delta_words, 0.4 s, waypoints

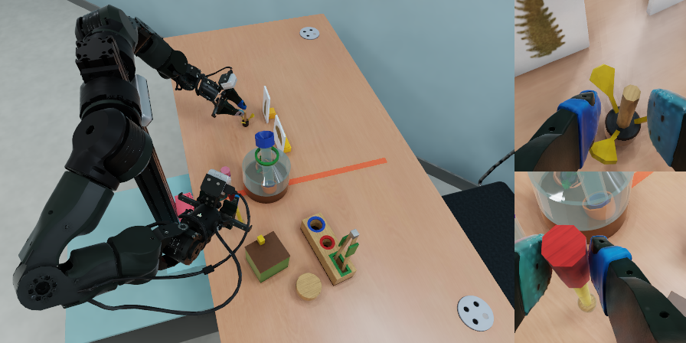R -56 684 411, 41 46 79, 89 0 -46, 16. L -49 856 840, 84 50 -21, -24 0 -97, 21. Camera 922, 0 82 57, 100 0 0

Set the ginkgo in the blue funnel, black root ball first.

R right 0 tipaway 0 close 16 L right 9 down 8 near 4 cw 1 close 2
